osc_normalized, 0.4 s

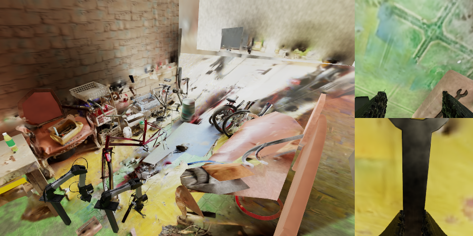R 212 -469 49, -10 8 -99, 88 -46 -12, 18. L 180 109 182, -1 0 -100, -8 -100 0, 52. Camera -818 -1054 2013, 84 11 -53, 13 -99 0

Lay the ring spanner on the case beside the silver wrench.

[-0.084, 0.203, 0.543, 0.032, -0.026, 0.020, 1.00, 0.000, 0.000, 0.000, 0.000, 0.000, 0.000, -0.11]
